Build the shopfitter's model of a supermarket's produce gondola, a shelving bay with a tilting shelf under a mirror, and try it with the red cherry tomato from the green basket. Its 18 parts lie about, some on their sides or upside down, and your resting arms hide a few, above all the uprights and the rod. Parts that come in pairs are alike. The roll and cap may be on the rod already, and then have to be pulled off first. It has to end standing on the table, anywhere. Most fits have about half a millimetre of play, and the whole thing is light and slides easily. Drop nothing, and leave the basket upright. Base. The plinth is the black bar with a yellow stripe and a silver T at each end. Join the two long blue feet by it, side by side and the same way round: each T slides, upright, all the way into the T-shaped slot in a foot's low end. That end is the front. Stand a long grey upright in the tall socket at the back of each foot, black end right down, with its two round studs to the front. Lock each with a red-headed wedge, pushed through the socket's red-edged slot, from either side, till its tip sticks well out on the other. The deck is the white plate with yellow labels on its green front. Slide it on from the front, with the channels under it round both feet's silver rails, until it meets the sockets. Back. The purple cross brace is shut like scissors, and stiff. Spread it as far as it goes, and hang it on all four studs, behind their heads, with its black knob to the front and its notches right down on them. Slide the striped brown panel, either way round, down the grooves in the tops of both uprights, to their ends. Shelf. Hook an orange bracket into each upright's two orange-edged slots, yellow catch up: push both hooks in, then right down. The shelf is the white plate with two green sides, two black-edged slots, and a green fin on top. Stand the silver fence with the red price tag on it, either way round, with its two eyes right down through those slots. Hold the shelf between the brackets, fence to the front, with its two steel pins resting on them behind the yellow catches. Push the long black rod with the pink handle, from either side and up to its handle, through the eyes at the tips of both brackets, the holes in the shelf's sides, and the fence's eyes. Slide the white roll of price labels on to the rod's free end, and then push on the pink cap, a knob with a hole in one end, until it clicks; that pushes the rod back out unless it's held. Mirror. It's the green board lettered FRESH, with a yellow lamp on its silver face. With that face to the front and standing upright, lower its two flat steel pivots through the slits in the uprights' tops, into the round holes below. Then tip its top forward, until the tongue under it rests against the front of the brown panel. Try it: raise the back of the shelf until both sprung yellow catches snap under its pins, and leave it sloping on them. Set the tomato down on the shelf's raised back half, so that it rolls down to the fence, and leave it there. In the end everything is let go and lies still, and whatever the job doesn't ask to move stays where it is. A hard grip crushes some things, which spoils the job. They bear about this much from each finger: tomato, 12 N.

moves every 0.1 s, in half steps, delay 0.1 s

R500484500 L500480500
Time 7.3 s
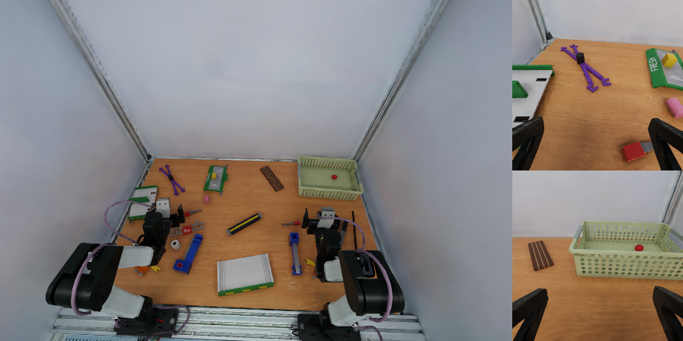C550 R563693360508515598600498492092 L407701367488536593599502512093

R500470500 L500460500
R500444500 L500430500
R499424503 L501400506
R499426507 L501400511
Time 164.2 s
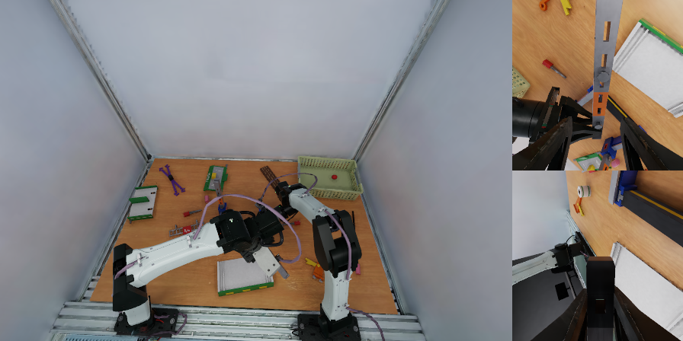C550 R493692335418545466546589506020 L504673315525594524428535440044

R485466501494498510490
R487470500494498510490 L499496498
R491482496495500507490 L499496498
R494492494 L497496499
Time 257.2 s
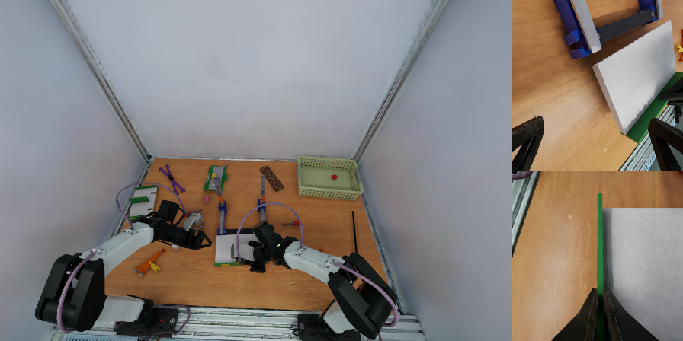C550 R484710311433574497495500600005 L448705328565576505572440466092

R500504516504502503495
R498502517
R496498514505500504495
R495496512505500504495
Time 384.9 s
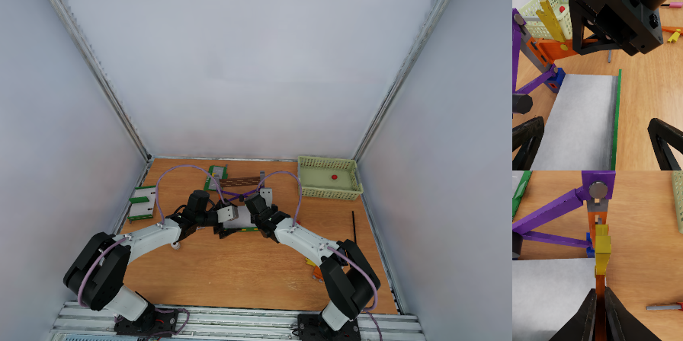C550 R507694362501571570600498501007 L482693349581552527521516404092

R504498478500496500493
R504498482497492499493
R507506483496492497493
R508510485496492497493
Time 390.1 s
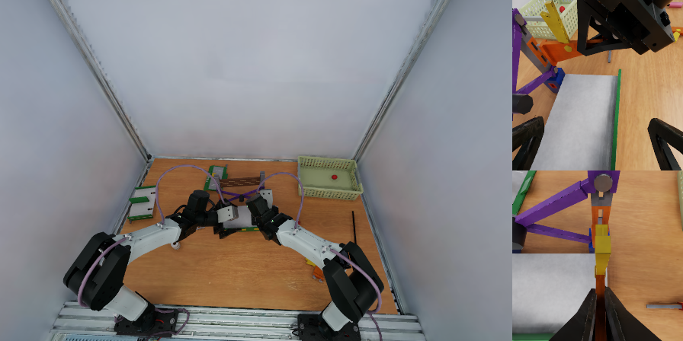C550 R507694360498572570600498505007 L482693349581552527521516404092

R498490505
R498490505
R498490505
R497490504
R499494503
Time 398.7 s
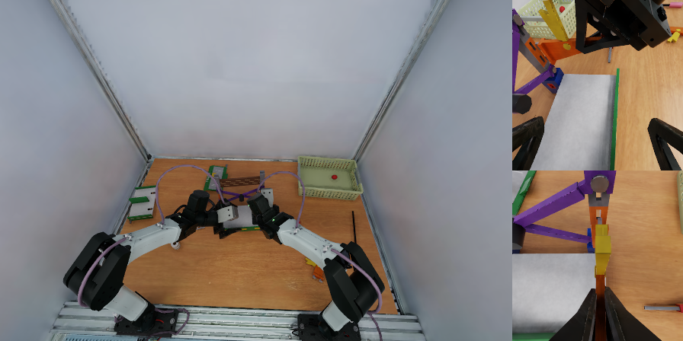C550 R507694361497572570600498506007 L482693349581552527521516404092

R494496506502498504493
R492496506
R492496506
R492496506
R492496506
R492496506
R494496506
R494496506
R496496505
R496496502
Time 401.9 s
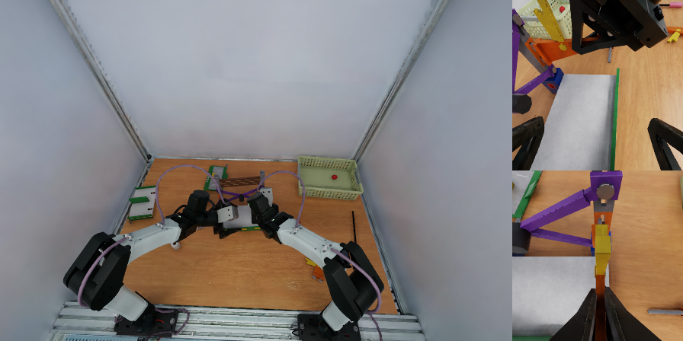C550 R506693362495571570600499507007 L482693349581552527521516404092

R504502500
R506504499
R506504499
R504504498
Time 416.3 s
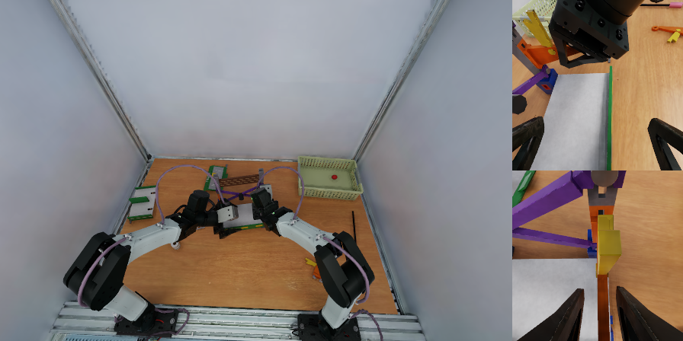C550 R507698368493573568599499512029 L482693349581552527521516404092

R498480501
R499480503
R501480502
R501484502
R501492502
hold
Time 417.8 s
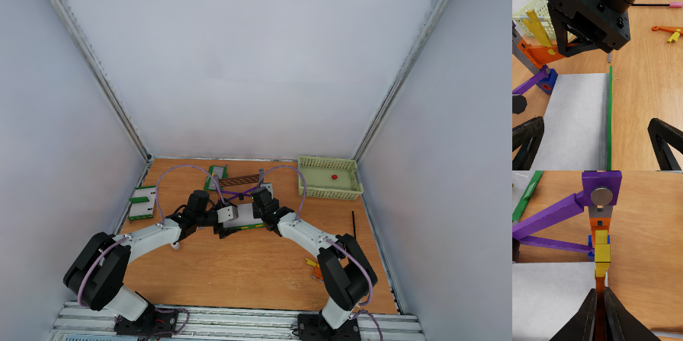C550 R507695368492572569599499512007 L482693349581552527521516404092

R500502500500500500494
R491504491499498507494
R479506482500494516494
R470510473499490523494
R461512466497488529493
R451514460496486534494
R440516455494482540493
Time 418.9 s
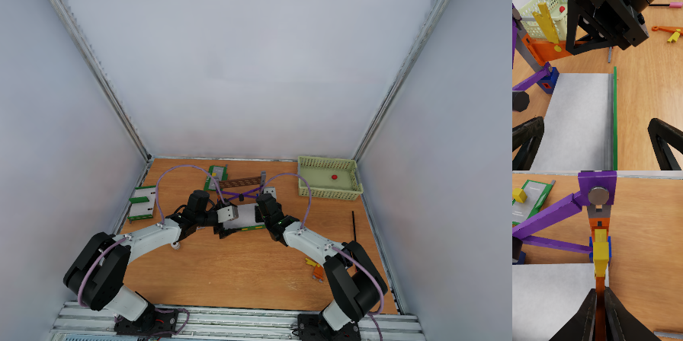C550 R507695365485564575599507514007 L482693349581552527521516404092

R391534427479468559494
R383538422477464562493
R380540417475462563493
R382542411471462565493
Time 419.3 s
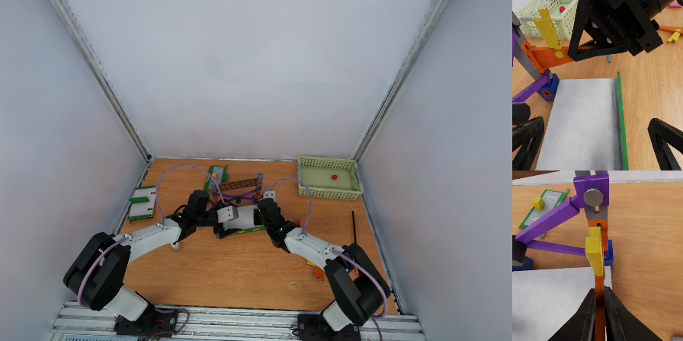C550 R503695363476559577597516518008 L482693349581552527521516404092

R385542407469462564492
R388544406468462563492
R392544404467462561491
R393546403464462560491
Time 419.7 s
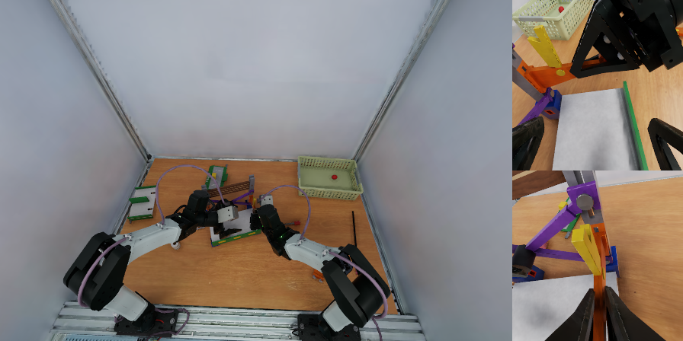C550 R498695360463552577593528525010 L482693348581552526521516403092

R394546405463460554490
R396546408461458546490
R389548398462452548490
R392548399460450544490
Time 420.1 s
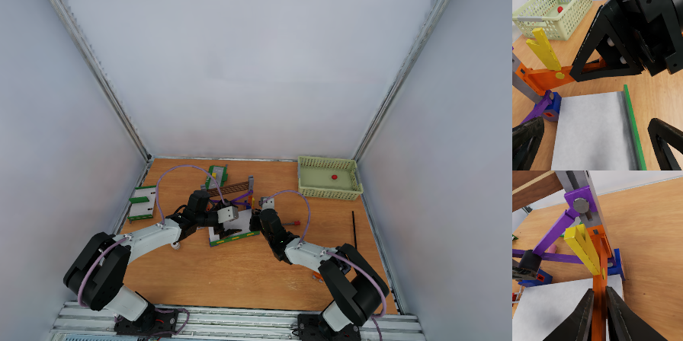C550 R496695359460546579590536524011 L482693348581552525520516403092

R394548400461450541490
R397548401458450536490
R400548402459450533490
R400550402459450533490
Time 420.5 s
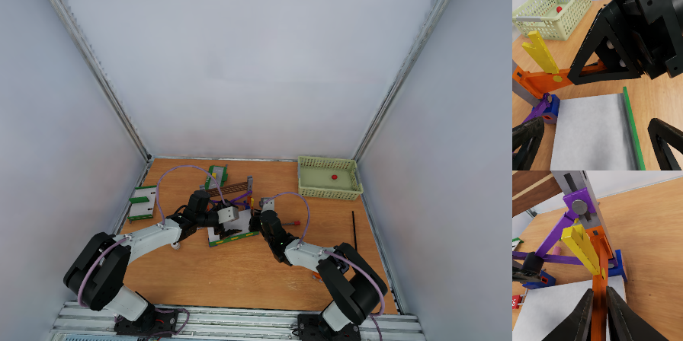C550 R496695359459544580589539525012 L483693348581552525520516403092

R400550402459450533490
R400548402459450533490
R400550402459450533490
R400550402459450533490
R400548402459450533490
R400550402459450533490
R401548403459450533490
R400550402459450533490
R500500500500500500490
hold
R496502497
R493502495
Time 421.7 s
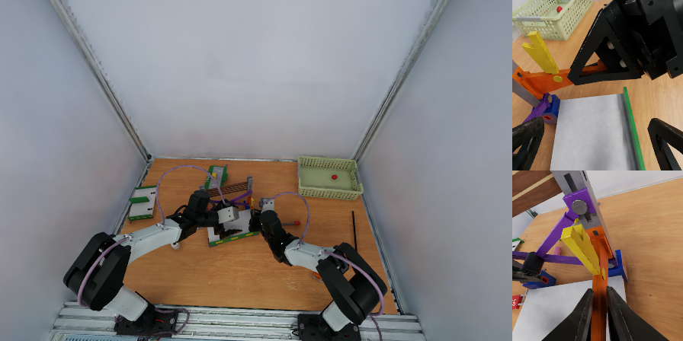C550 R496695359458544580589539525012 L483693348581552525520516403092

R491502496500496496490 L495494491
R489502497501498488490 L490490481
R489502497501498481490 L486488474
R487502498502498478490 L484486466
R489502497501498481490 L487490468
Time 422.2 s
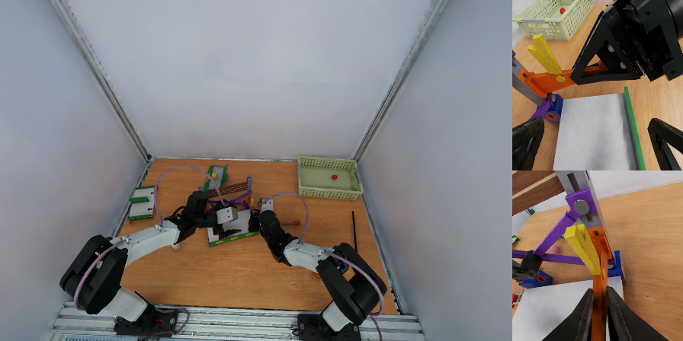C550 R495695359461544581591534526011 L481691347581551528521518404092

R487502498500498484490 L489498467494502501500
R487502498499498485490 L489504467492504502500
R486502499498498488490 L487508464490504503500
R486502499499496489491 L489508463488504504500
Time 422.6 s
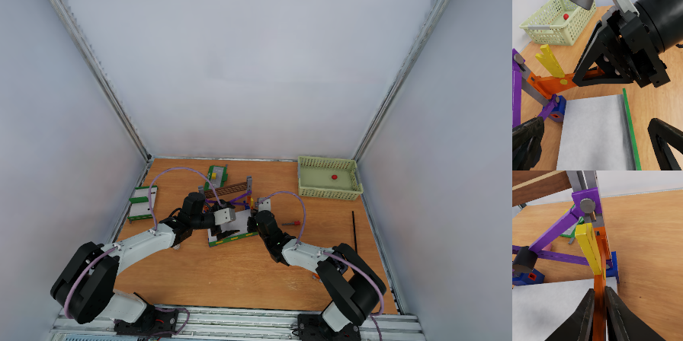C550 R495695359466546582594523526009 L480688345581550530522521405092

R484502500500496487491 L491512466488504504500
R482502501499498482491 L493516470488504504500
R482502501500498479492 L494522472487504505500
R480502501499498478492 L494520472487504505500
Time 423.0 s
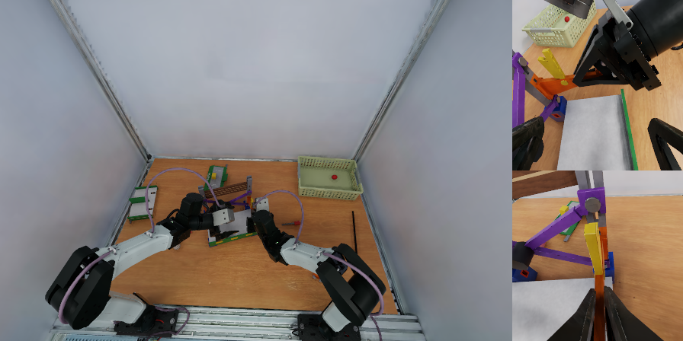C550 R496695359469548582595516526008 L479687345581549531523522405092

R480502501501498477493 L497518472487504505500
R479502502501498477493 L497518472488504504500
R480502501500496484493 L497516477488504504500
R482502501501496488494 L498512483492504502500
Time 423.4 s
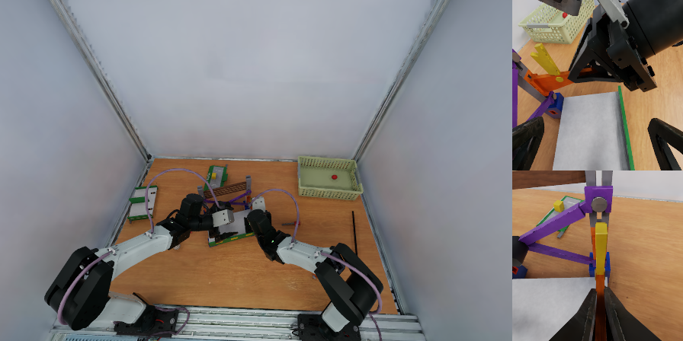C550 R495694360476550583597504526007 L478689343580552529522519404092

R482504501499496494494 L499506489494502501500
R482504501 L503500494
R482504501 L504496495
R482502501 L504496498
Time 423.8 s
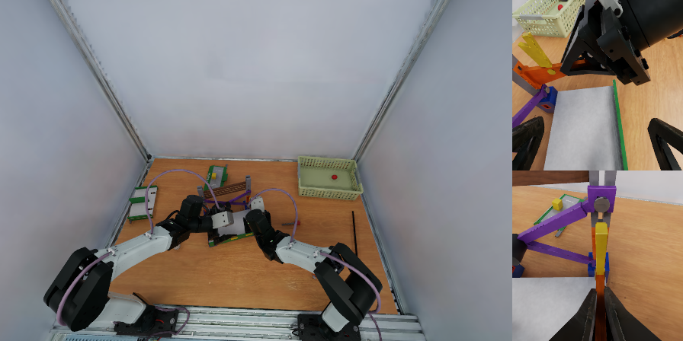C550 R495694360477550583597502526007 L478690342580554528522517404092

R484504500 L504494498
R488504499 L504494500
R492502498 L503496501
R492502498 L503496501
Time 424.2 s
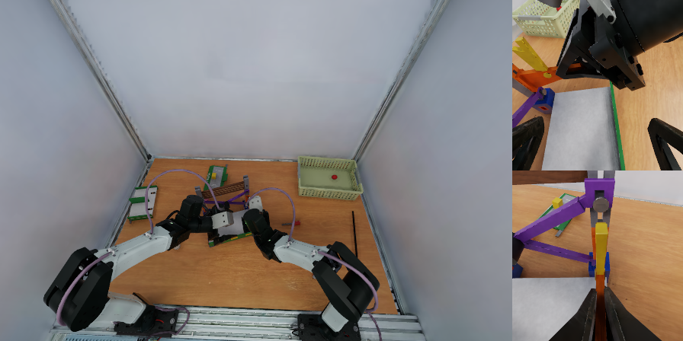C550 R494695360477551583597500526007 L478690341580553527521516404092

R494502497 L501496502
R494502497
R494502497
R495502496
R496502497
R496502497
R496502497
R496502497
R496502497
R496502497
R496502497
R496502497
R496502497498498501524
R495502496498498501524
R496502497498498501521
R510498506
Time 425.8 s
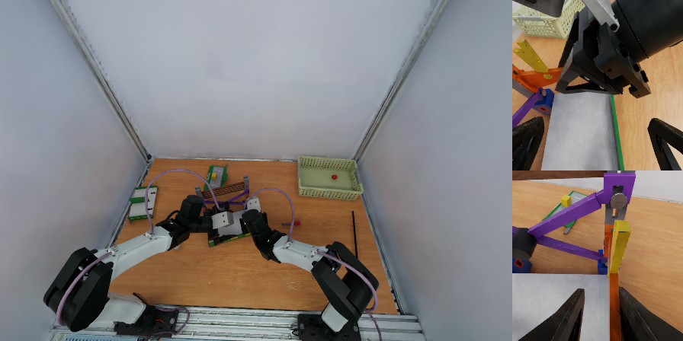C550 R491695359473552581595502530029 L478690341580553527521516404092

R516498509502508499500
R516496509502508499500
R516498509502508499500
R516498509502508499500
R515498508502508499500
R515498508502506499500
R513498507502506499500
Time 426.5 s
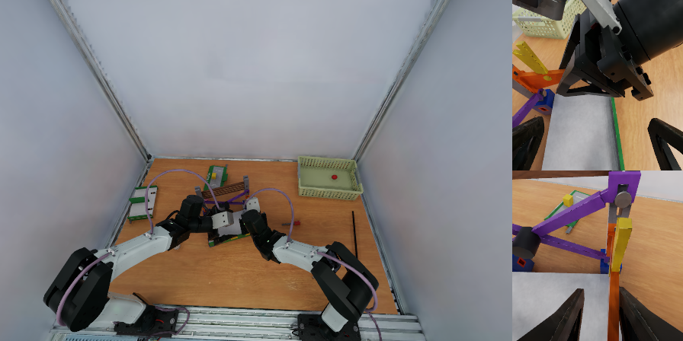C550 R490695358473552581595502531029 L478690341580553527521516404092

R510498506
R509498504
R506498503
R503498501
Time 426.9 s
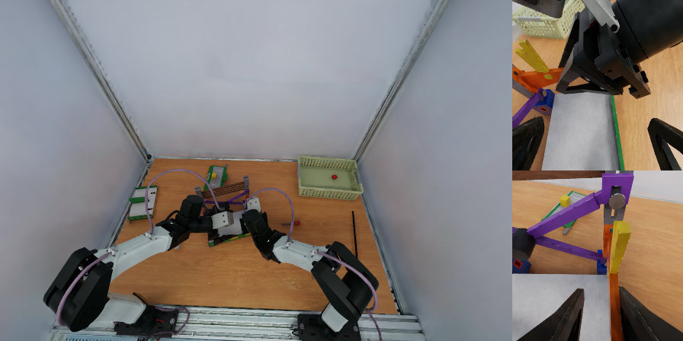C550 R492695359474551582596502529029 L478690341580553527521516404092

hold
hold
hold
hold
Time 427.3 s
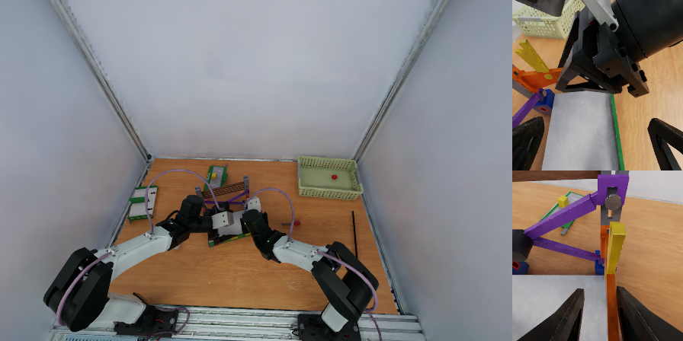C550 R492695359475551582596502528029 L478689341581553527521516404092

R503494489 L501484493501504497500
R505488479 L500468484503506496500
R510480468 L497430461505512493460
R517472455 L496400438505516493460
R517476448 L487376412507522492469
R515488444 L483370391505526493494
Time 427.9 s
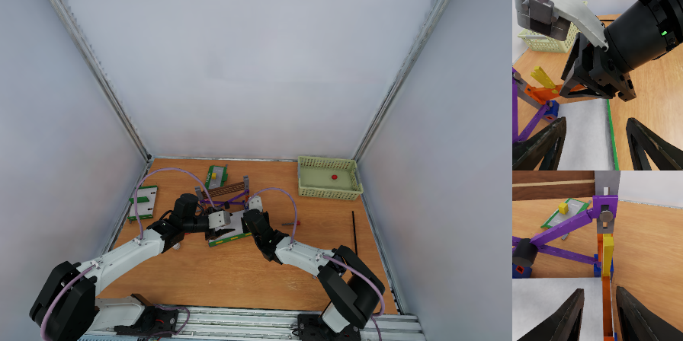C550 R493690357475549583596503527029 L478677337584547527519521404053

R515494460495496496500 L470390373501528497500
R514494475494496497500 L465410367496526500500
R517464489496492502536 L470460398480510509500
R520434499499488507536 L478498433467494518500
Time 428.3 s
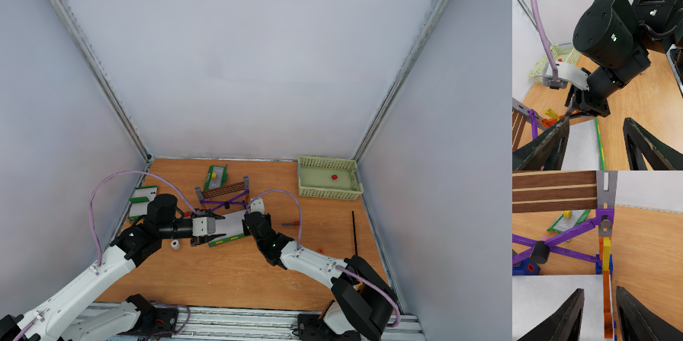C550 R494686354474548584596504527035 L474653321590538521510529405049

R524386503505480513524 L491550491447470528500
R526344506509476518500 L495582537434446538500
R529324491515470519500 L494604569431426544500
R531326477516466517500 L490610578433414545500
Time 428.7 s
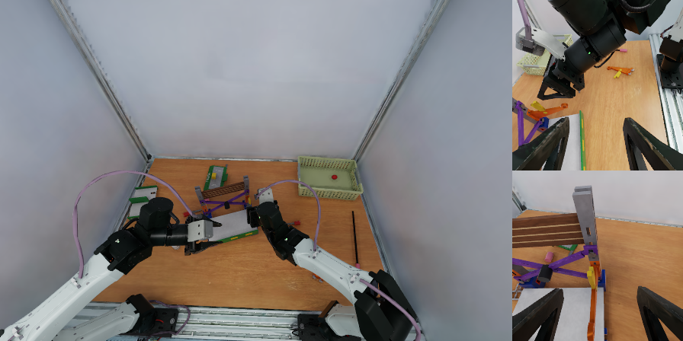C550 R501664357467541585594512531065 L474654318584550522520510403049

R537348455513464511500 L482600580444404544500
R540366444510464506500 L474590578455398542500
R544440438492476502500 L467576579466392539500
R548508438474486498500 L461574580475388538500
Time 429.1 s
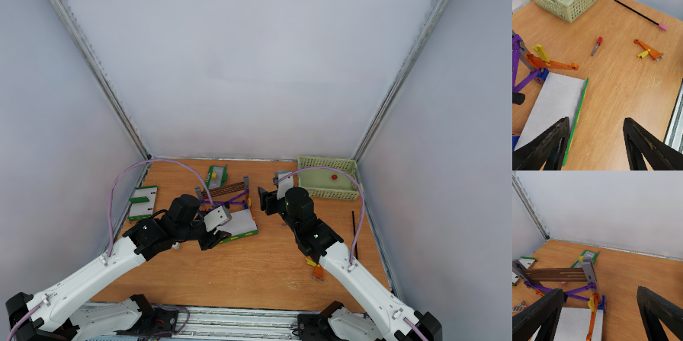C550 R510642354459530586591516538065 L475666326563570534552494415049

R554596439452502494500 L454568575488384536500
R563652444434514495500 L452558571498384535500
R574684435425526495500 L452542567513384529500
R584700423418532494500 L453528564526384527500
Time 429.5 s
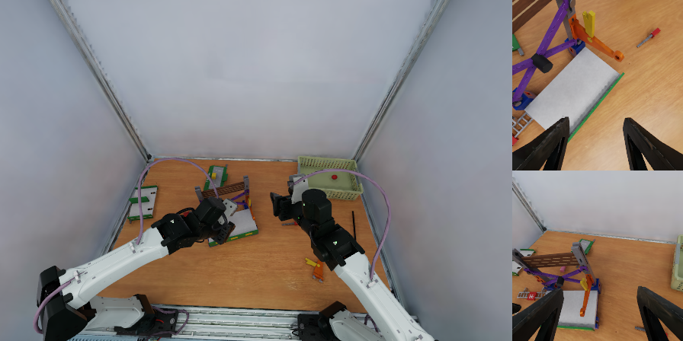C550 R521650347464546581593522529065 L475675335528581552588499453049

R589692407418538494500 L456510558543390520500
R595678397422542494500 L460494553557394517500
R598670382423548491500 L467488549566406512500
R601664371425550490500 L475486550572416507500
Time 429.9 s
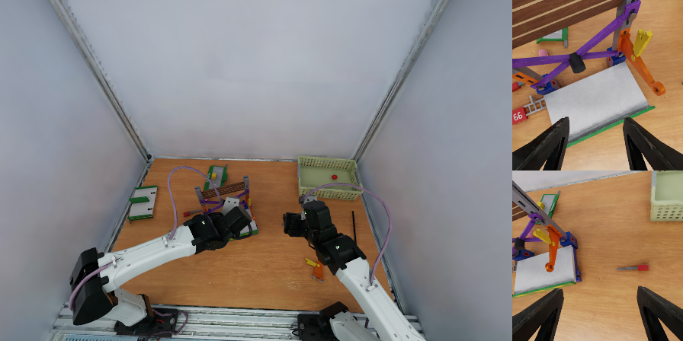C550 R533671337478570568597526505065 L475678341500573568599508492049

R598652357425552488500 L472516558559436505500
R600644347424554486500 L470544566546452501500
R590624345428552484500 L467550570532468501500
R582608347432548484500 L462554568524476503500
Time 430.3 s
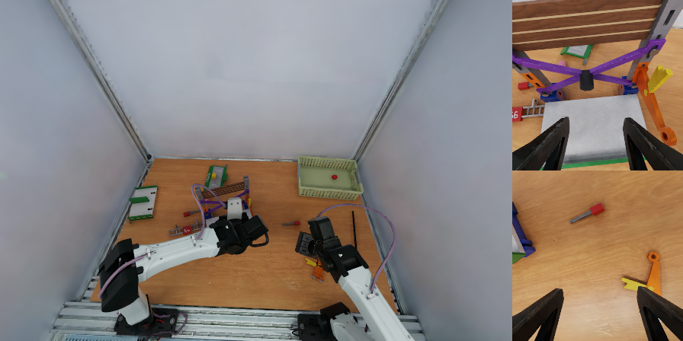C550 R549692318498591542594517469065 L476683348481557580598502521049

R563582371445538486500 L462542557517482507500
R547564393455528488500 L468530542513488511500
R530542425468516492500 L473518526510492515500
R519532447477508494500 L474516514508494519500
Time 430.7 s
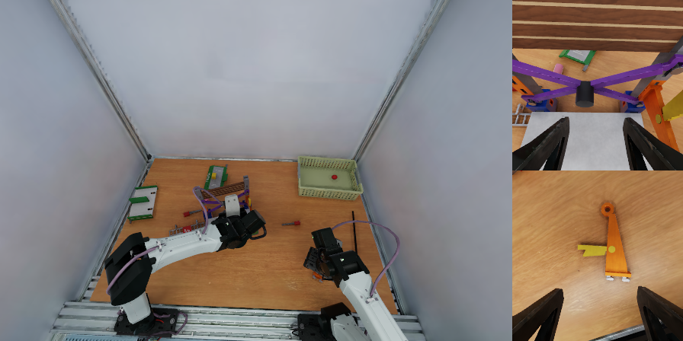C550 R556700305508597525588505452065 L475686355480554582596495526049

R512526459482504496500 L470518507504494520500
R508524464484502495500 L466520505503494523500
R507524467484500495500 L464520505503494523500
R507524467485500497500 L463520504502494524500
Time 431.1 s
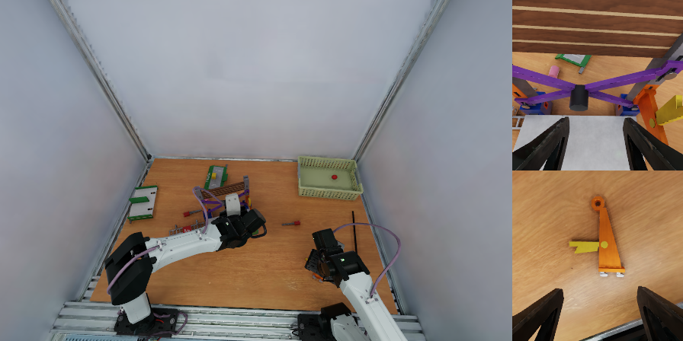C550 R557700305508597524587505450065 L475686356481553583596494526049

R506520469486500496500 L468516504501494520500
R505512479492500498500 L479508502503494514500
R502506490 L487502500502496508500
L493500499501498506500
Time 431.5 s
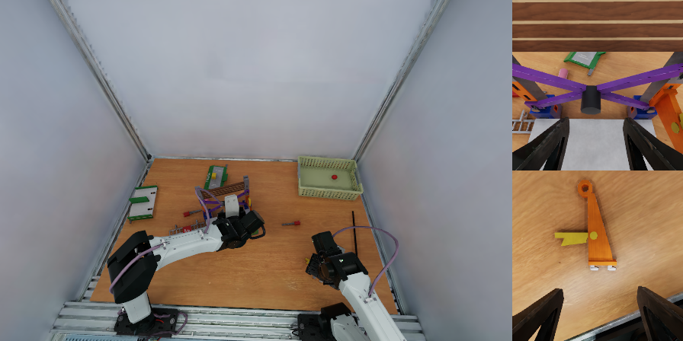C550 R558703301510598517586500450065 L472688356475550583596502528049

L495500498
L496502497
hold
hold
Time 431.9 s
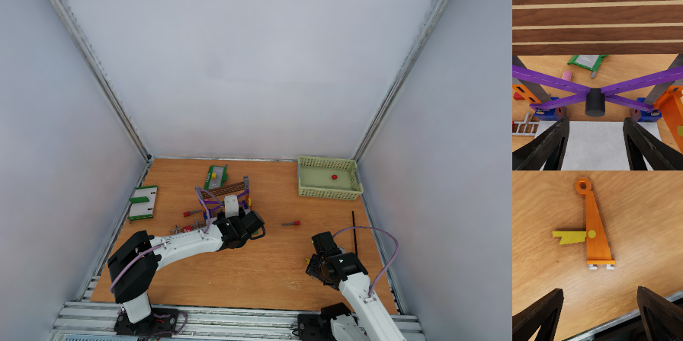C550 R558703300510598517586500450065 L471688356473549583596503529049

hold
hold
L498508510
L496514518
L495516525
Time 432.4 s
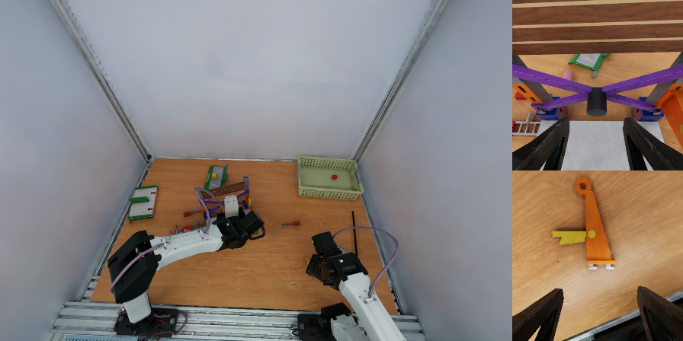C550 R558703300510598517586500450065 L470689356473549583596505529049

L501512522
L507510521502504495500
L512508518502506492500
L510510519502506492500
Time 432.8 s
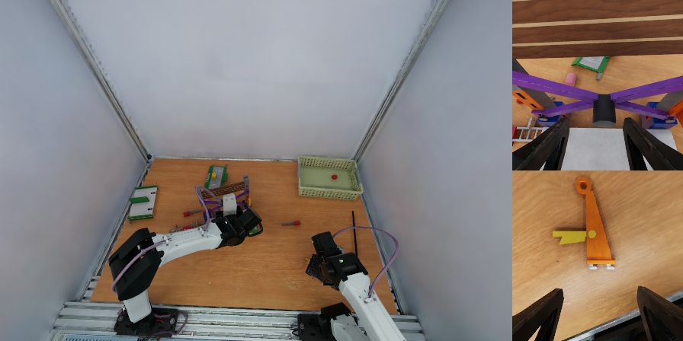C550 R558703300510598517587500450065 L468691359471549582595507530049

L511510521502504490500
L511510521502504490500
L513510520500504491500
L514508513500506491500
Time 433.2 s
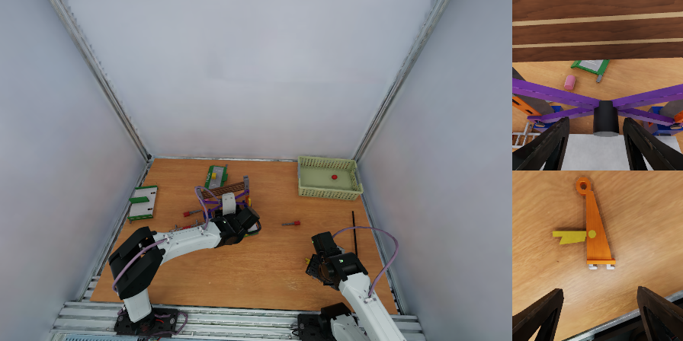C550 R558703300510598517587500450065 L467692362471548583595507530049

L516506509500506491500
L517502507500504491500
L517500507500504491500
L516500505500504491500
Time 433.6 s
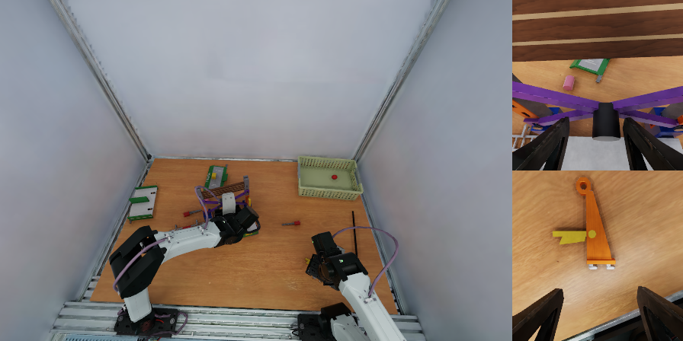C550 R558703300510598517587500450065 L467693362471548583595507529049

L516498505500504491500
L516498505500504491500
L512498505501502493500
L509496504
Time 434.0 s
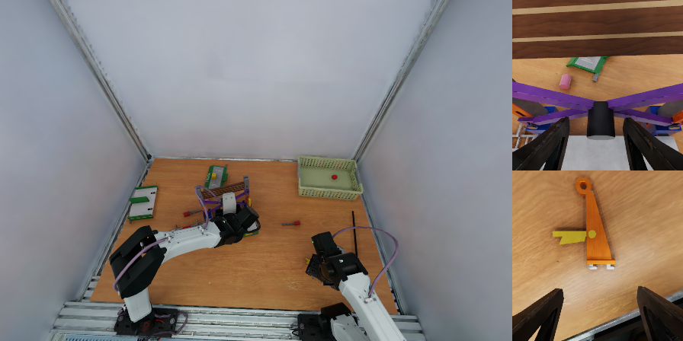C550 R558703300510598517587500450065 L468693362473549583596505528049

L504496503
L504496503
L501496502
L501496502
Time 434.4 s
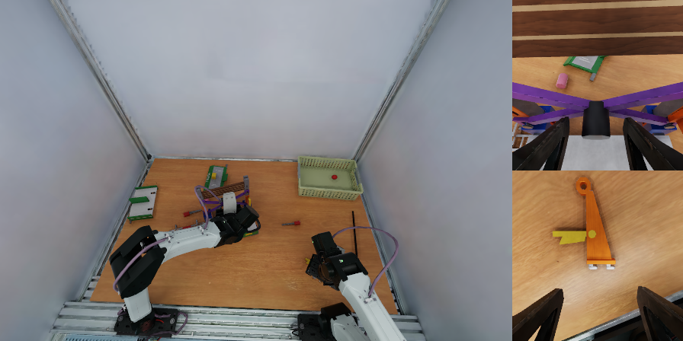C550 R558703300510598517587500450065 L469694363475550583596503527049

L501496502
L501496502
L501496502
L501496502
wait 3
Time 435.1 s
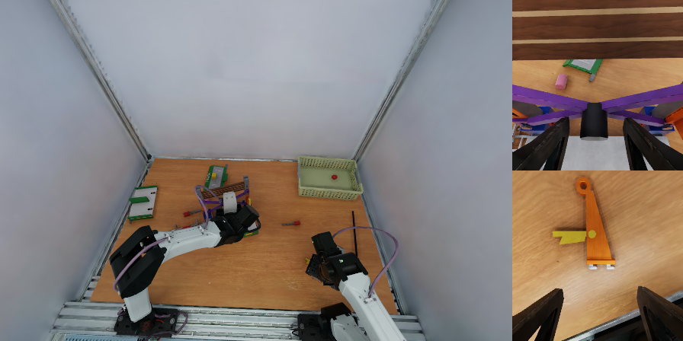C550 R558703300510598517587500450065 L469693363475549583596503527049

hold
L497500499501500502460
L497500499501500502460
L497500499501500502466
L499500498500500500481
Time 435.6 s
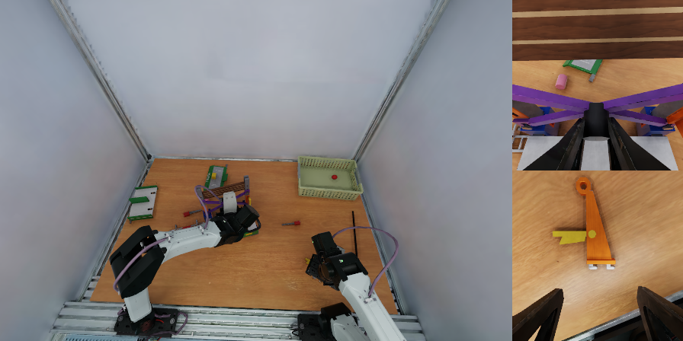C550 R558703300510598517587500450065 L469693363475549583596503527021

L499500498500500500481
L499500498500500500481
L499504498
L497508499
L497512499
L497516499
L496518497
L496520497
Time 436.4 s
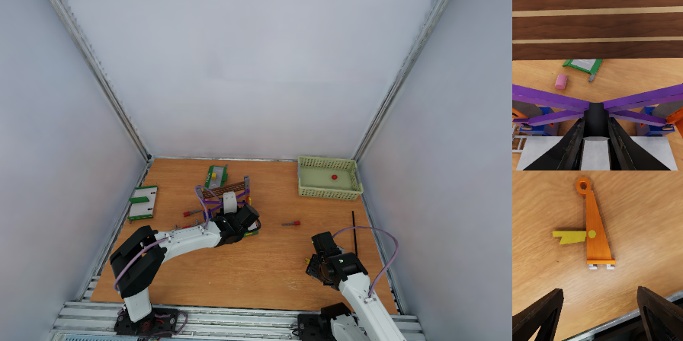C550 R558703300510598517587500450065 L469693363475549583596503527021

L496520497
L496522497
L496518497
L496516497
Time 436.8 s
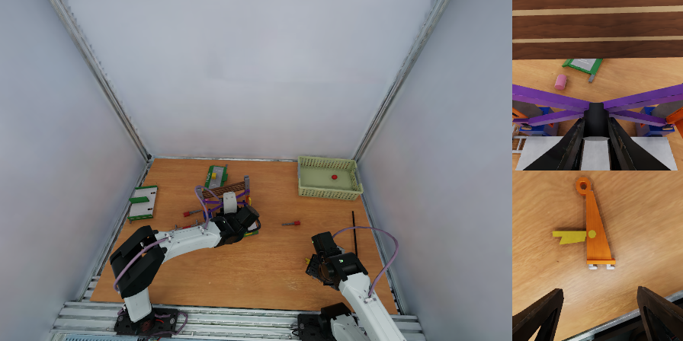C550 R558703300510598517587500450065 L469693363475549584596502527021

L496516497
L496516497
L496516497
L496516497
L496516497
L496514497
L495514496
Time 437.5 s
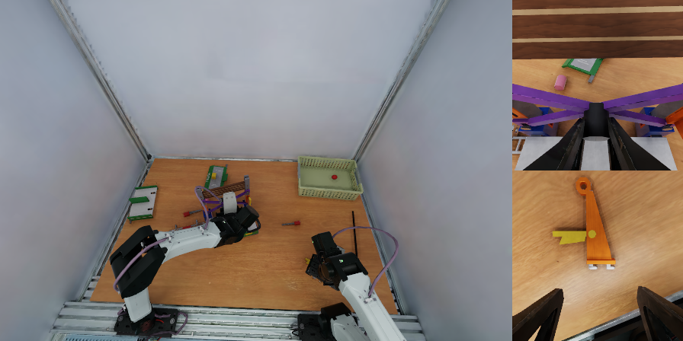C550 R558703300510598517587500450065 L469693363475548584596502527021

L495514496
L495514496
L495514496
L497514495
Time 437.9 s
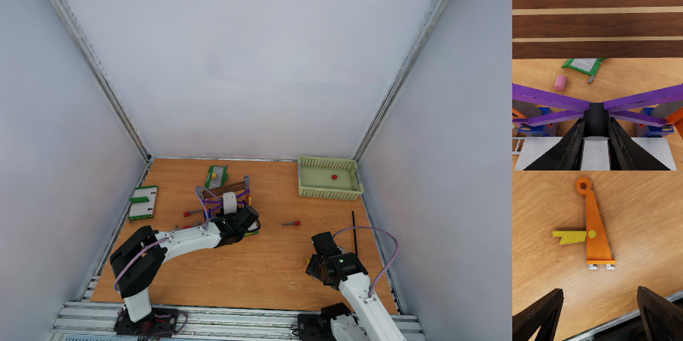C550 R558703300510598517587500450065 L469693363475548584596502528020

L497514495
L497514495
L495512496496500502526
L498510496496500502526
L498508496496500502524
L503492501
L504480503
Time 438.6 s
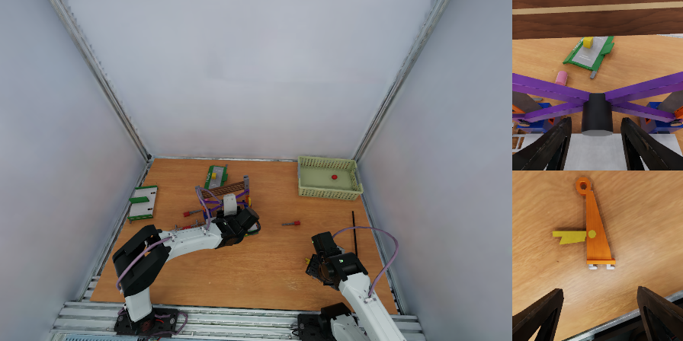C550 R558703300510598517587500450065 L469697363474549583596504528045

L504480503
L504480503
L504480503
L504480503
L504480503
L504478503
L504478503
L505478504504500495500
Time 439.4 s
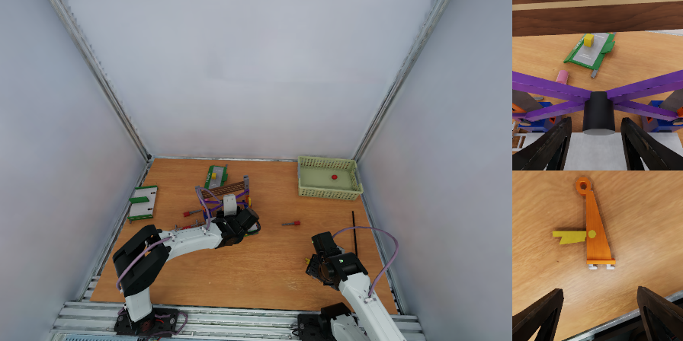C550 R558703300510598517587500450065 L468697363474550583596505528045

L504480503504500495500
L503484501504500495500
L503484501
L503490501
